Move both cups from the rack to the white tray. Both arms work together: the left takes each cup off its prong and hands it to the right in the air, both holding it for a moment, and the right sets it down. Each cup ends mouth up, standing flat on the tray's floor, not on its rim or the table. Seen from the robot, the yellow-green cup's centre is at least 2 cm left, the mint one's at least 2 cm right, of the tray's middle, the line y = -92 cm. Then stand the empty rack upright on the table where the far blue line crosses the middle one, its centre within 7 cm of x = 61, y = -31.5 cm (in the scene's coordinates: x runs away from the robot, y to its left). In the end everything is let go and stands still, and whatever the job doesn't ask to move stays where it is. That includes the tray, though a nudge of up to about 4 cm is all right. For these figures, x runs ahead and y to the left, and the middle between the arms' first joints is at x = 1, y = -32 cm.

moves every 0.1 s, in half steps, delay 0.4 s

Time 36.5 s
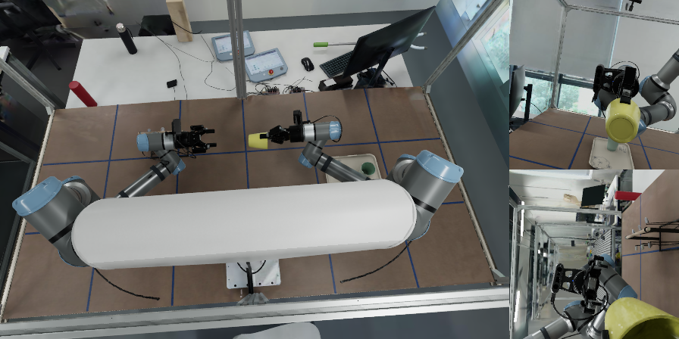C566 R504763405402518502519598503004 L451768410597516517520479404079

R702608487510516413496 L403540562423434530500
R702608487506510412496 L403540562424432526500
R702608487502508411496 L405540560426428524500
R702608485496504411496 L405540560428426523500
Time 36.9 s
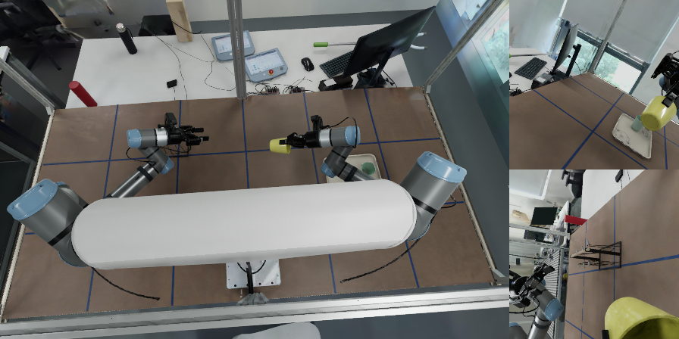C566 R527776404413547516549587506004 L439774418588539529545455423079

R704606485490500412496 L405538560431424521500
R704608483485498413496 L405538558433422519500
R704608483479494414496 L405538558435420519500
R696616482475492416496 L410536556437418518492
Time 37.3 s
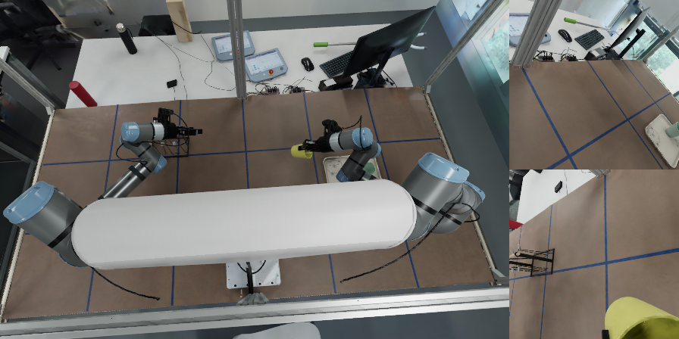C566 R550789403437574523577564505004 L428779426572559536569442456079

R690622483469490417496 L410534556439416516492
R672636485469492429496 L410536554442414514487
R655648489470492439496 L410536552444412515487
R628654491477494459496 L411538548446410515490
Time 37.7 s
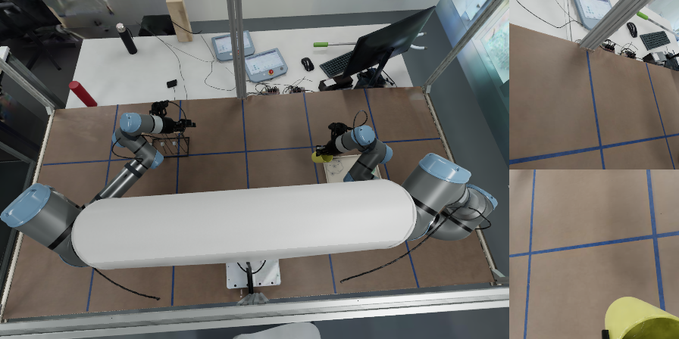C566 R574803402468593518595532503004 L416784433554575537582442497079

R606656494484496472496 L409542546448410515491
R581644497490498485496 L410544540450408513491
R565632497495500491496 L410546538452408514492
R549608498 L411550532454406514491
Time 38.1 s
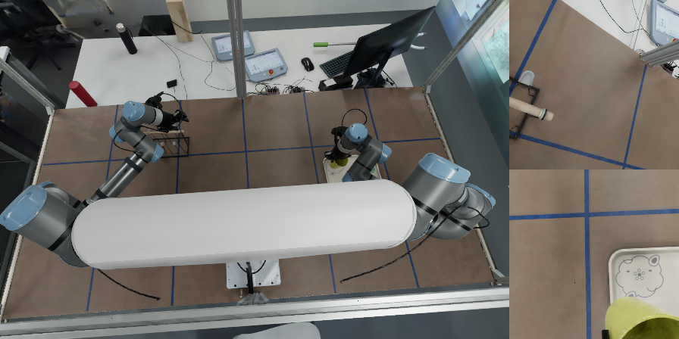C566 R595818401497600506600502504004 L406788440536587533579452540069

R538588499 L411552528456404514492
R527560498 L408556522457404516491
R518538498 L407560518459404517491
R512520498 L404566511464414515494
